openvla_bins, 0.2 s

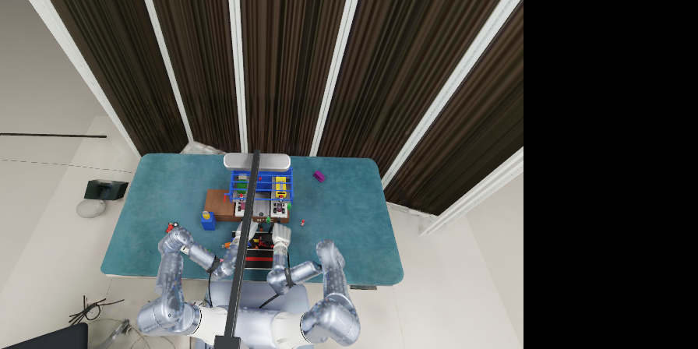R 31 289 1259, -72 22 66, 25 -80 54, 44, tips -24 93 114, -39 129 134, -34 77 77, -48 82 64, -65 80 58. L -16 301 1276, 48 60 64, 23 -79 57, 78, tips -3 81 133, 10 147 148, 13 82 72, 32 78 72, 49 80 66. Camera 1273, 0 -57 -82

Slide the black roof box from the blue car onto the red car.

150 121 128 128 128 128 124 128 128 128 128 128 128 128 128 128 128 128 128 128 128 128 119 120 111 135 135 145 215 128 128 128 128 128 128 128 128 128 128 128 128 128 128 128
